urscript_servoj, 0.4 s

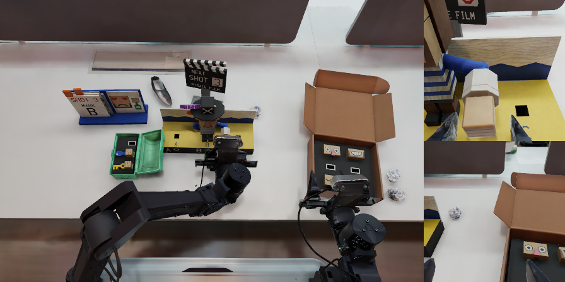R joints -2 17 16 -9 -4 1, 255 -300 196, 98 3 -21, 3 -100 -2, 71. L joints -59 119 69 26 -54 -20, 386 -55 108, 96 -4 -28, -4 -100 1, 36. Camera -2 -3 876, 46 -1 -89, 0 -100 1
servoj([-0.0369, 0.2928, 0.2831, -0.1646, -0.0696, 0.0118]) # right
rq_move(49) # right
servoj([-1.0212, 2.0737, 1.2017, 0.4573, -0.9399, -0.3533]) # left
rq_move(149) # left

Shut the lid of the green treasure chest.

rq_move(46) # right
servoj([-1.0420, 2.0464, 1.1802, 0.4632, -0.9706, -0.3651]) # left
rq_move(145) # left
